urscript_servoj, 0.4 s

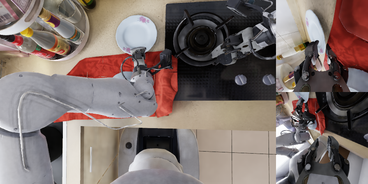R joints 24 -40 -25 -81 57 20 75, 420 -172 178, -21 61 -77, -8 -79 -60, 29. L joints 163 85 -132 -102 36 44 -62, 474 88 32, 77 14 -62, -61 -10 -79, 21. Camera 298 7 700, 2 12 -99, 1 -99 -12
servoj([0.4268, -0.7042, -0.4390, -1.4160, 0.9904, 0.3567, 1.3064]) # right
rq_move(193) # right
servoj([2.8427, 1.4897, -2.2971, -1.7870, 0.6202, 0.7675, -1.0794]) # left
rq_move(211) # left

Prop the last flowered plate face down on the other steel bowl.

rq_move(191) # right
servoj([2.8043, 1.4597, -2.3116, -1.8037, 0.6096, 0.7377, -1.0715]) # left
rq_move(188) # left
